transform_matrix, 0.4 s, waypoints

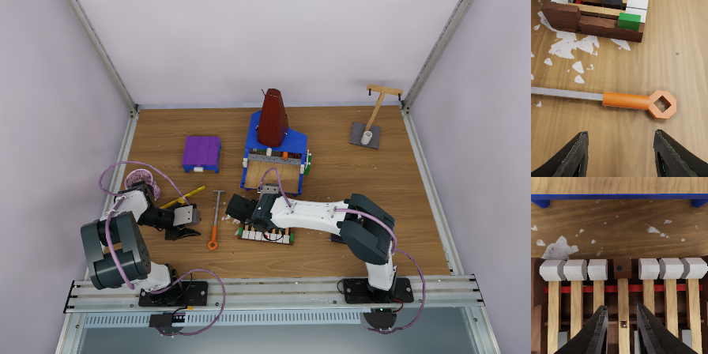R 232 21 71, 49 -7 -87, -14 -99 0, 19. L 192 245 66, 4 -71 -70, -100 -6 0, 43. Camera -146 26 968, 50 0 -87, -1 -100 -1
right matrix: 0.862 -0.140 0.487 0.232 -0.122 -0.990 -0.069 0.021 0.492 0.000 -0.871 0.071; gripper: 0.019
left matrix: 0.042 -0.998 0.041 0.192 -0.699 -0.058 -0.713 0.245 0.714 0.002 -0.700 0.066; gripper: 0.043

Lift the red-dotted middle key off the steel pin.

right matrix: 0.862 -0.137 0.488 0.233 -0.114 -0.991 -0.075 0.018 0.494 0.009 -0.870 0.056; gripper: 0.018
left matrix: 0.042 -0.998 0.043 0.193 -0.699 -0.060 -0.712 0.245 0.714 0.000 -0.701 0.066; gripper: 0.044
